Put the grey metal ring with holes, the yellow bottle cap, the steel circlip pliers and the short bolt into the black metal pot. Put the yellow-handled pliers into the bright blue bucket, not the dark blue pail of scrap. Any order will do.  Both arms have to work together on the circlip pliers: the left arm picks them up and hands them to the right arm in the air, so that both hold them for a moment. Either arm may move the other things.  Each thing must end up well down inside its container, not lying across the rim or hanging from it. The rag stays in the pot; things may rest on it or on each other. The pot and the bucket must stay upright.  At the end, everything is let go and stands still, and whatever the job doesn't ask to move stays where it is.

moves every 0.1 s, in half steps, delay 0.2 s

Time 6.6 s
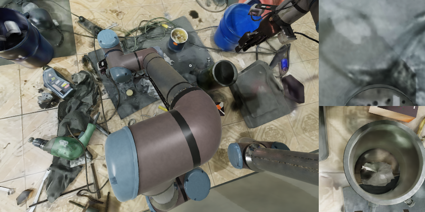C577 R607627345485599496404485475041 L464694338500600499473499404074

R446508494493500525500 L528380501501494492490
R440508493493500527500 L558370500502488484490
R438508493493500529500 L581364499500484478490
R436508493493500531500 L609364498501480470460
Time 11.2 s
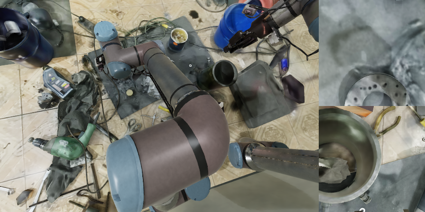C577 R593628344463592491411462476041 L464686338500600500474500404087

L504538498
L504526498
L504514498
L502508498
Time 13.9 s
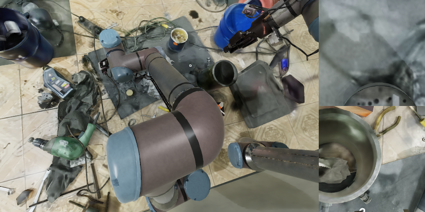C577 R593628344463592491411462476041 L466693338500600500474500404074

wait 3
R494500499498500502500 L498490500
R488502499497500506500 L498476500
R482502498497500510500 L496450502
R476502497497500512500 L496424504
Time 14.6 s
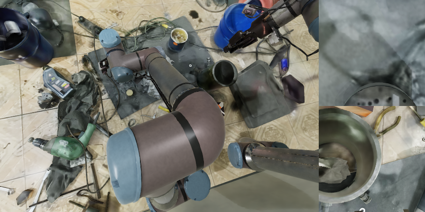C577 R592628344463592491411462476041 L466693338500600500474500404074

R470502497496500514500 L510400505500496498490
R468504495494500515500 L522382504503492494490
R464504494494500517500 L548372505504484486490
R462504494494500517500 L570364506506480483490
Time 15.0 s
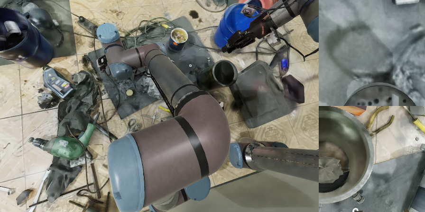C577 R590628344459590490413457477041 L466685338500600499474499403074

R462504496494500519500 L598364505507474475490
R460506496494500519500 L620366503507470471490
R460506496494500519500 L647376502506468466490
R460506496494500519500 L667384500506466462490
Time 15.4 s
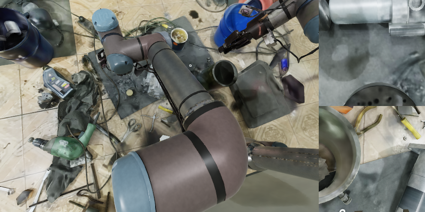C577 R585629343452587488416451478041 L474670338507600501482503402074

R460504496494500519500 L689400499505466458490
R458504495494500519500 L706416495505466454490
R460504494494500519500 L718432492503468450490
R460504494494500519500 L726444491502468448490
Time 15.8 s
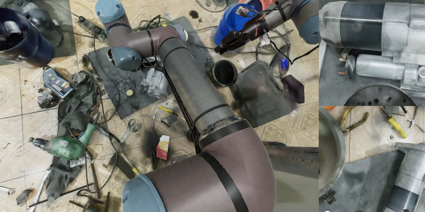C577 R581629343445583486420444479041 L493656339521597506496507400074

R460504494494500517500 L728458491500472446490
R462504494494500517500 L729468489498474445490
R464504496496500516500 L719478488498478443490
R466504496496500516500 L711486487498480443490
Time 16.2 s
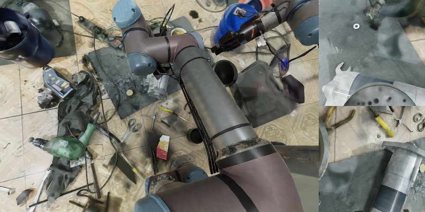C577 R576630342439578484425437480041 L519649338540591511511508401074

R470504497496500514500 L693492487498484447490
R474502497496500514500 L674494487498486449490
R480502498497500510500 L626496490498490464490
R486502498497500506500 L583496493499494476490
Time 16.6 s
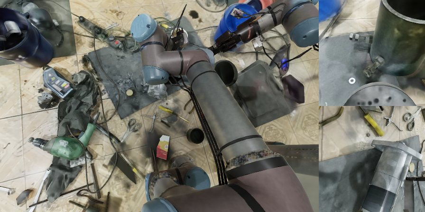C577 R573630342435574483429432481041 L542647337557581515520504402074

R492502497 L547498495500496486490
R496502498 L523498496499498492490
L510498499
L504498500
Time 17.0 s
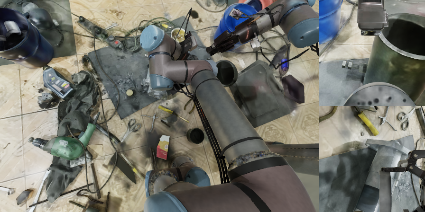C577 R570630342432571482431430482041 L557647336568572517525500403074

L502500500
hold
hold
R489508491
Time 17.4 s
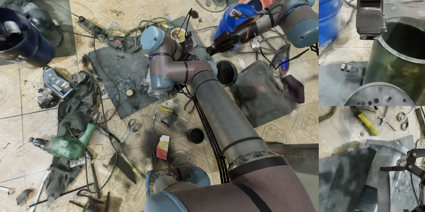C577 R570630342432571482431430482041 L558647335569571517525499403074

R478516483
R465528474
R453538467
R449542468
R449544474
R454540481
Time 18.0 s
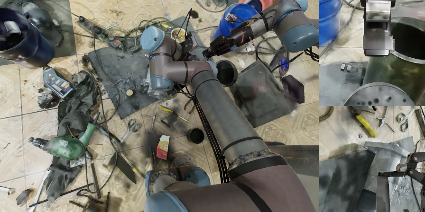C577 R567634339432571481431429483041 L558647335569571517525499403074

R459538485
R471528491
R482518496
R490510499
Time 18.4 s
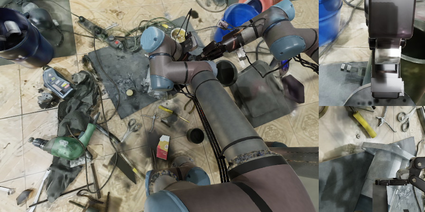C577 R561639336432571482431429483041 L558647335569571517525499403074

R496504500
hold
hold
hold
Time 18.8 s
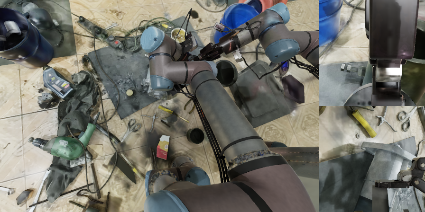C577 R559640335432571482431429483041 L558647335569571517525499403074

R498500502500500500460
R498500502500500500460
R498500502500500500460
hold
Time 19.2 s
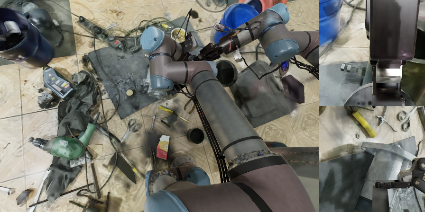C577 R559641335432571482431429483041 L558647335569571517525499403074

R500500502500500500471
R500498502500500502484
R500498502500500502484
R500498502500500502484 L502498500500500500514
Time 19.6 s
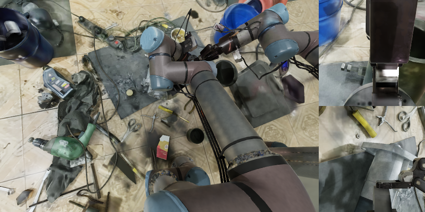C577 R559641335432571481431430483017 L558647335569571517525499403074

L500496500500500500513
L500496500500500500513
L500496500500500500513
L490486497500502500513
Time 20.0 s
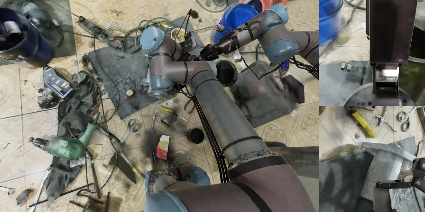C577 R559641335432571481432429483017 L558647335569571517525499403074

L480478496
R510494501499506494490 L461458492
R518488500497512488490 L445442486
R534480498494524479490 L420444479503504506500
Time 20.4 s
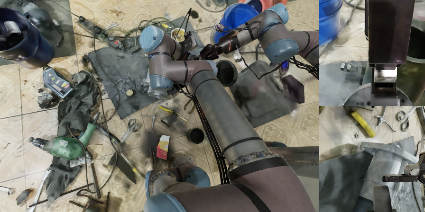C577 R559641335431570481432429483017 L557646335569571516525499403087

R547470497493532473490 L400452473504508515500
R561466495490542465490 L377474466507516525500
R571462492488548460490 L358492460508522533500
R581460491487554454490 L340516454510530541500
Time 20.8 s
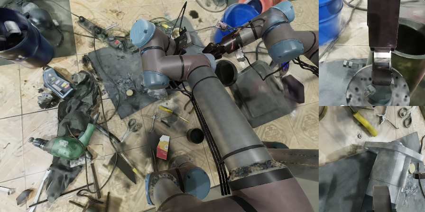C577 R561639336434574484427433488017 L550640333568572516524499403087

R588460490485560452490 L328532451511536547500
R594460486483564450490 L319550446510542551500
R598462485484568448490 L311562445510546555500
R602466483484570448490 L307576443508550557500
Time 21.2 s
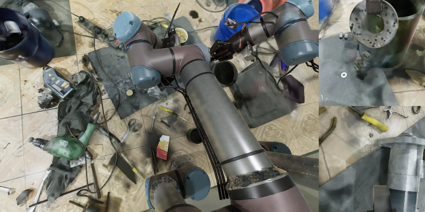C577 R571634335447585493415448511017 L530641328556582512512507401087

R607472482484570446490 L305584444508552557500
R607480482484570448490 L309588445506554557500
R607488480484570448490 L315592445504554557500
R603498479483568450490 L327594449502554555500
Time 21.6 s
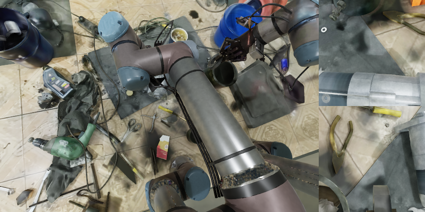C577 R583631333466594499413469538017 L507649322538592507490511401087

R599506479483564452490 L337596450500552552500
R591514480485560456490 L354590456499550548500
R583520481484554460490 L369586461497546544500
R560518484489540473490 L407564472498534534500
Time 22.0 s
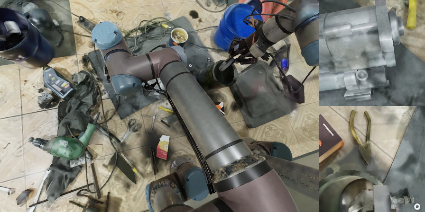C577 R594630331484599499422488561017 L489658316519598503468509406087

R541514490492526481490 L438544481498522522500
R523508494495514489490 L465526488499512512500
R512504497499508494490 L483514492499506506500
R506502499 L492508495
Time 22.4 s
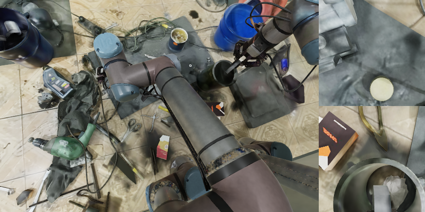C577 R603632329498600495436503576017 L474667312502600500451501413087

R504502498 L496506498
L498504498
L498504498
hold
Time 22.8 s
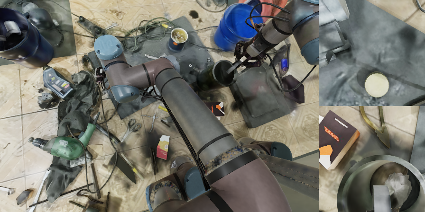C577 R605633329500600494438504578017 L472668312500600500449500414087

hold
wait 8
R498518502502500502490 L506518499500500500467
R496538504506500505490 L511536495500500500467
R493572505511500507490 L519564490500500500467
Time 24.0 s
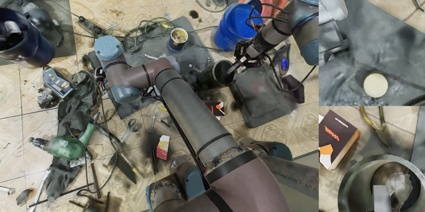C577 R605633329500600495438505578017 L472669311500600500449500414087

R491600507517500512490 L528584487
R491620509519500512490 L528594487500500500474
R489632511523500515490 L525596489500500500490
R489636511523500515490 L519584492
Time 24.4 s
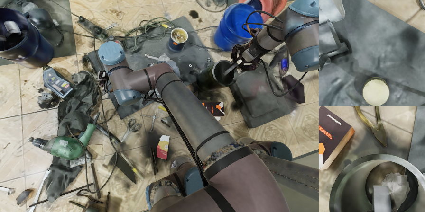C577 R604640329498600498438500578017 L474675310500600500449500414058

R489636511523500515490 L513572493
R491618507519500512490 L506560497
R493600505515500510490 L504550498
R494578503511500507490 L502536500
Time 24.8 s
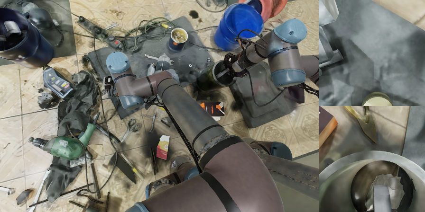C577 R603656331492599508438489578017 L476686309500600500449500414054

R496564504509500507490 L502524500
R496544502506500505490 L502514500
R498528502 L502506500
R498516500
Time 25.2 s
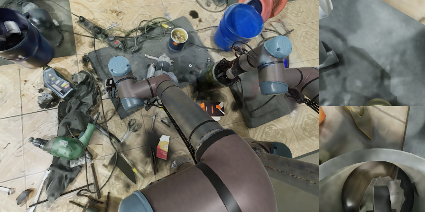C577 R602666331488598513439482577017 L476691309500600500449500414054

R500508500
R500504500
hold
hold
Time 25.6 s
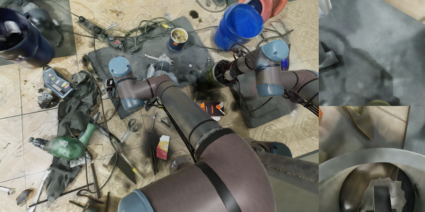C577 R602669331488598515439481577017 L477691309500600500449500414054

hold
R500502500500500500514 L500502502500500500460
R500500500500500500509 L500502502500500500460
R500500500500500500509 L500502502500500500460
R500500500500500500509
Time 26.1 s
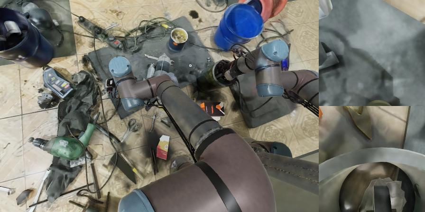C577 R602669331487598515439481577017 L477691309500600500449500414054

R500500500500500500506 L500502502500500500460
L500500500500500500463
L500500500500500500463
L500500500500500500463
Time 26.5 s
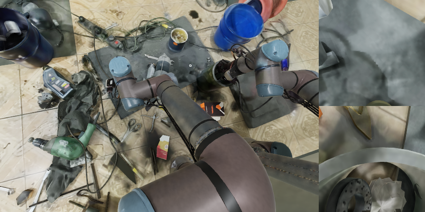C577 R602669331487598515439481577026 L477692309500600500449500414037

hold
R502486496498500498500 L500486500
R505474494494500495500 L500474498
R509444489487500489500 L500448498
R514416485482500484500 L498422500
R516394480476500479500 L509388509502498500490
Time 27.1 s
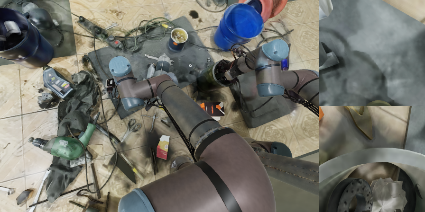C577 R602668331488598513439482577026 L477691309500600500449500414037

R519378476472500477500 L522362521
R527378477474496479500 L547338533506496499490
R534382480478492481500 L569322546508496497490
R546394485482484484500 L601322551508498497490
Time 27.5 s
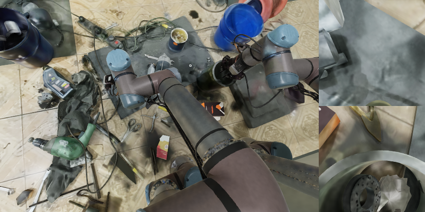C577 R604657329496600504438494578026 L478679310500600500450500414037

R553406490485478488500 L627326554508500497490
R565422497489472491500 L657346554506502497490
R572436504491468493500 L682366550506504497490
R579450511492464495500 L702394544502506496490
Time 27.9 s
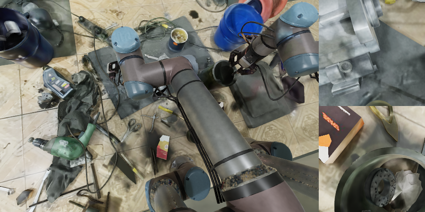C577 R608644327502600496433505574026 L488659316501600503451503413037

R583460515494460497500 L715414540502508496490
R588470520496458500500 L726438533498512498490
R590478522496456502500 L730456529498514498490
R592484524498454502500 L735472524496516500490
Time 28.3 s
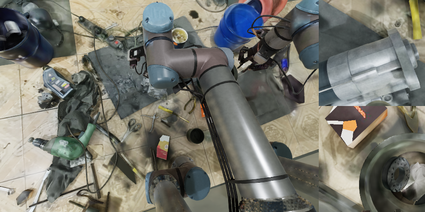C577 R617638328505600493423509564026 L512646322502600505449505414037

R594490524500454504500 L737482520496516500490
R594494524502452504500 L740490516494518501490
R594498524503452506500 L740496514494518501490
R592502524505454507500 L740502512496520504490
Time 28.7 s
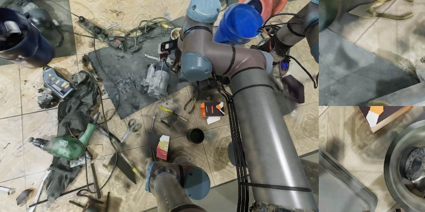C577 R628636331506600493413509548026 L540642325503600503443504418037

R588504524505454507500 L740506510496520504490
R582506521507458509500 L737508508496520504490
R578508519507458509500 L733510506498520504490
R570508518507462509500 L715512506500520504490
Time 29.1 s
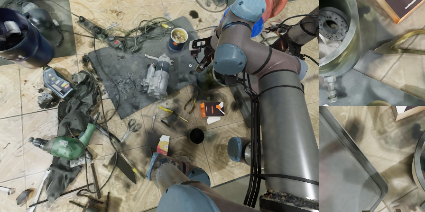C577 R639636334504600495405505530026 L568642327502600500437502422037

R565508517505466507500 L701512504502518504490
R547506511506476505500 L647510502502514504490
R529502507504484502500 L596506503502508502490
R518502504502492502500 L554502502
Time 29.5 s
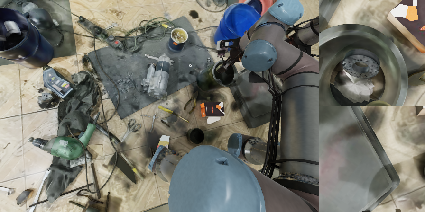C577 R648637336501600498401501515026 L595643328500600500431500428037

R508500501 L526500501
L512498501
L506498501
hold
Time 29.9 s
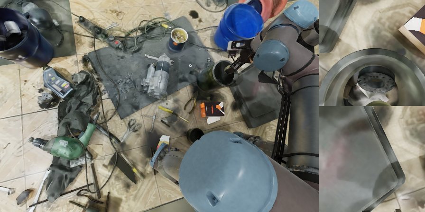C577 R651638337500600499400500510026 L604644328499600500429500430037

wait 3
L498522502504500502490
L498544504508500505490
L495584506513500509490
L493616507517500514490
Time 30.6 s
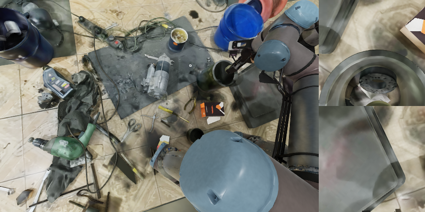C577 R651638337500600499400500510025 L604644329499600501429500430037

L491620507515500514490
L491618507513500511490
L491598505507500507490
L492582503504500504490
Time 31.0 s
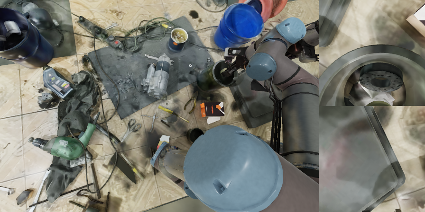C577 R651638337500600499400500510025 L604656330495600507429501430037

L494556501
L496536500
L496520500
L498512500
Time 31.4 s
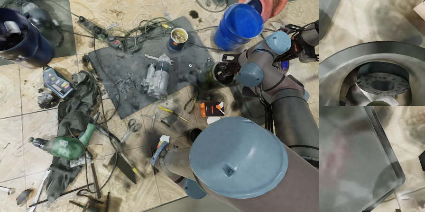C577 R651638337500600499400500510025 L603666330493599509429501430037

L498506498
hold
hold
hold
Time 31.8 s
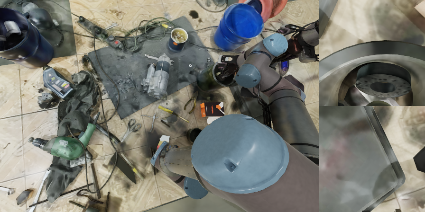C577 R651638337500600499400500510025 L603668331492599509429501430037

hold
L498498500500500500514
L498496500500500500508
L498496500500500500508
L498496500500500500508
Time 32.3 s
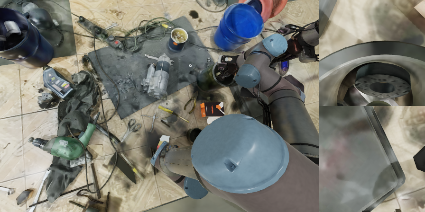C577 R651638337500600499400500510025 L603668330492599509429501430037

L500496500500500500508
hold
hold
hold
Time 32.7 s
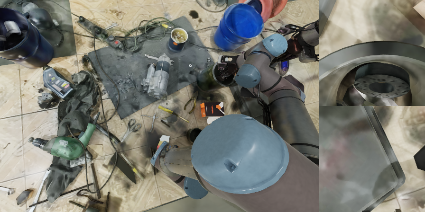C577 R651638337500600499400500510025 L603668330492599509429501430044

L500496502
L500496502
hold
hold
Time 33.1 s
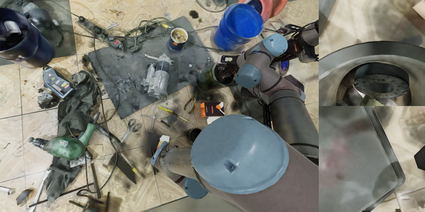C577 R651638337500600499400500510025 L603668330492599509429500430044

L502488500500500498472
L502476498496500498472
L507450493493500493472
L509426489489500491490
L512404485485500488480
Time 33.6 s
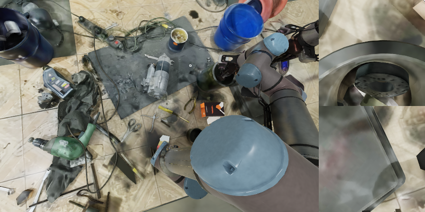C577 R651638337500600499400500510025 L603666330493599509429501430041

L512388483483500486495
L491396469482500484500
L469406454480500482500
L435430434480498480500
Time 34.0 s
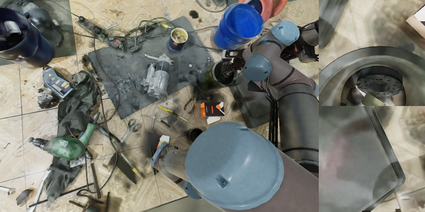C577 R651638337500600499400500510025 L604656329497600503429500430016

L406452417478496477500
L376476400479496476500
L354498385479494474500
L337518375479492472500
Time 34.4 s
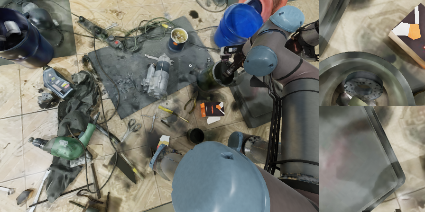C577 R651638337500600499400500510025 L598646322505600495429500429016

L327534370479490472500
L321548368479490470500
L319558367479488470500
L319570369481486470500
